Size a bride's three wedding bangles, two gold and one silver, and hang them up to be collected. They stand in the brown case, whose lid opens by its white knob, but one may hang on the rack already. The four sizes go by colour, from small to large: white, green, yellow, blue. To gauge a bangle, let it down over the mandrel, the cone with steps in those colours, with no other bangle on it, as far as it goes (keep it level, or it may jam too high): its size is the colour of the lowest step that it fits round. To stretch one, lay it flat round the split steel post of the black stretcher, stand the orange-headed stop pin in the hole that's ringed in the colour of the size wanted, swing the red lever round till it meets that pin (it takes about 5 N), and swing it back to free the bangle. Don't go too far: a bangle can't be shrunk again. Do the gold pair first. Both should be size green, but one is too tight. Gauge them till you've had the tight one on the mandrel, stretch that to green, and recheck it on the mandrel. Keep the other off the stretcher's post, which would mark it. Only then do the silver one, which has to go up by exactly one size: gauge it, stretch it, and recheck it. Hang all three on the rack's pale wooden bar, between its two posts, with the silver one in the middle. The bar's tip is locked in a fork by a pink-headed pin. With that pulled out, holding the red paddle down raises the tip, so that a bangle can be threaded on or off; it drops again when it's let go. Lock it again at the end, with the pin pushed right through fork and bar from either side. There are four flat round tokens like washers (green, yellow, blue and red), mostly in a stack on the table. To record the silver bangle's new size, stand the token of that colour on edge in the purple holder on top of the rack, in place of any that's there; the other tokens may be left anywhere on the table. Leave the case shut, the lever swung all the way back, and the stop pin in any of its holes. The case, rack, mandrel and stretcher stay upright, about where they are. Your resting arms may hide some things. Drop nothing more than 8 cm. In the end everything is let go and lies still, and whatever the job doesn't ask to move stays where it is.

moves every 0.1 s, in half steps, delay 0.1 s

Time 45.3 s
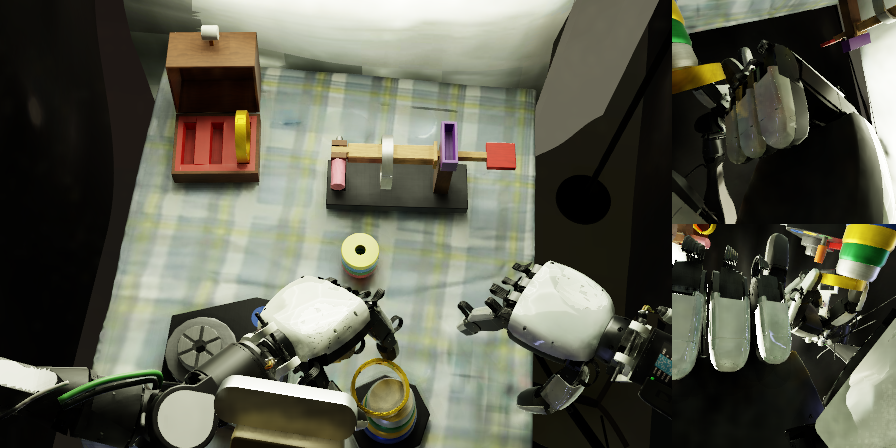C564 R549737323432565467561525425079 L513729316564571470545498589058

L511494489507502516500
L511496489501500504500
L504500493
hold
hold
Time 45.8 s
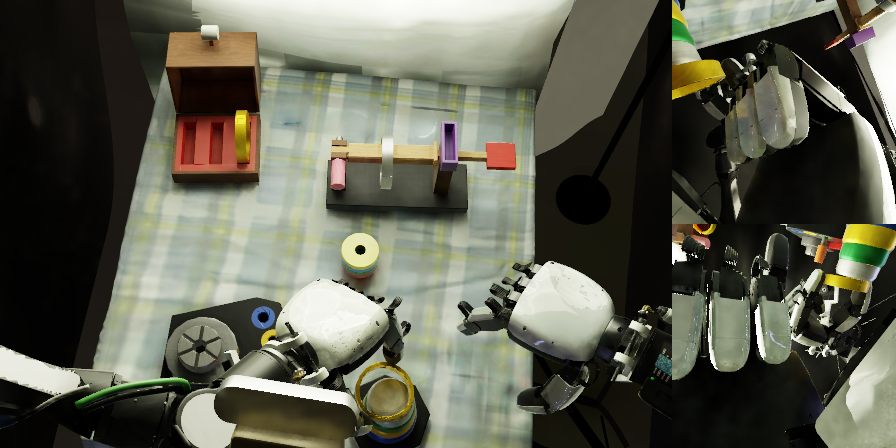C564 R549737323432565467561525425079 L514729315555579473545499589058

L500500500
L501492499499500499500
L504484499497500494500
L508486497496500487500
L511492497494500486500
L506502497493500487500
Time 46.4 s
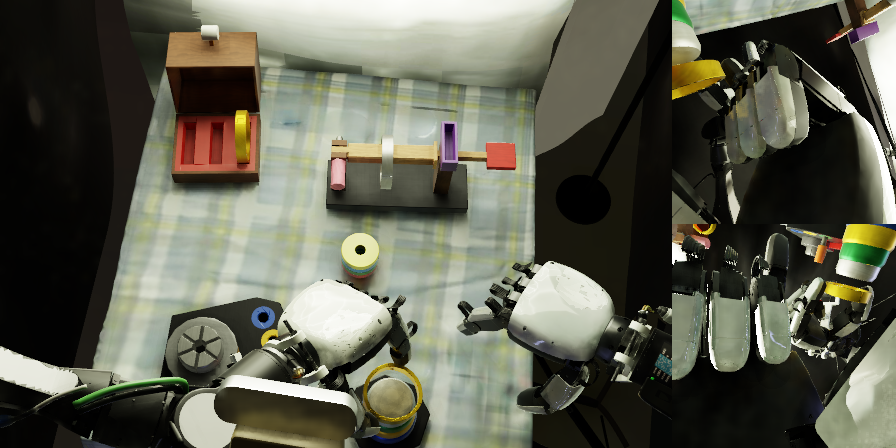C564 R549737323432565467561525425079 L516727314560574471545499589058

L507504496492500486500
L500504503496500493500
L496506504
L497502506
L497500506
